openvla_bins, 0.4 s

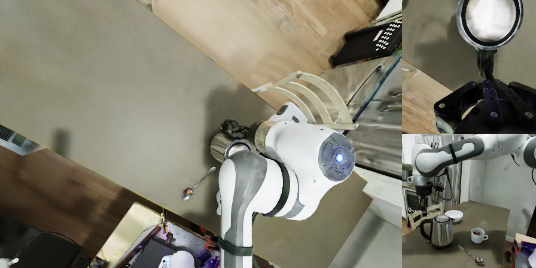R 134 -16 602, -19 -14 97, -98 12 -18, 0. Camera 771, 19 14 -97

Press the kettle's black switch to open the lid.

125 130 135 128 128 128 1
